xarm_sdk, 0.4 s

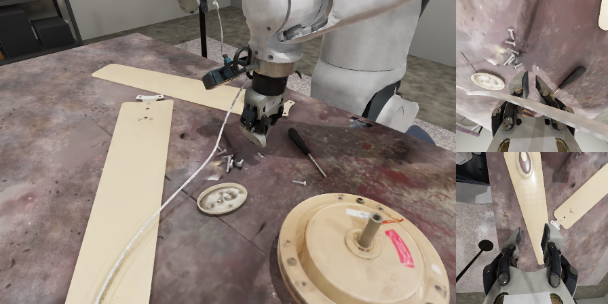R 349 -253 201, 7 41 -91, 97 16 15, 41. L 472 71 50, 3 -10 -99, -100 -1 -3, 11. Camera 806 355 384, -51 -57 -65, -74 67 0
right.set_servo_cartesian([348.7, -253.0, 200.8, 170.6, -23.0, 103.3])
right.set_gripper_position(277)
left.set_servo_cartesian([472.1, 70.5, 50.4, -178.2, -5.6, -89.6])
left.set_gripper_position(77)

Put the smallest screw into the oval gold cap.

right.set_servo_cartesian([348.7, -253.0, 200.8, 170.8, -23.0, 103.1])
right.set_gripper_position(281)
left.set_servo_cartesian([464.6, 69.9, 38.6, -179.1, -5.6, -89.9])
left.set_gripper_position(74)
